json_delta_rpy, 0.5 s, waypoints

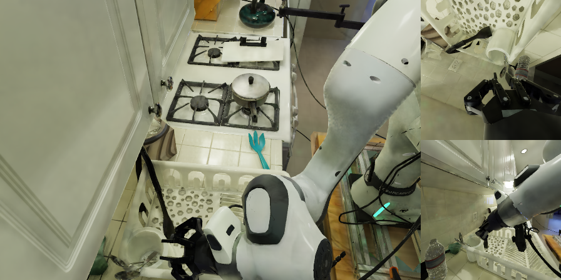R 574 330 211, 79 -18 -59, -7 93 -37, 28. Camera 447 557 852, 9 -65 -75, -99 -14 0

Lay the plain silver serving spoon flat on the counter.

{"arm": {"position": {"x": 33.0, "y": 50.3, "z": -22.8}, "rotation": {"roll": -6.7, "pitch": -7.3, "yaw": 10.3}}}
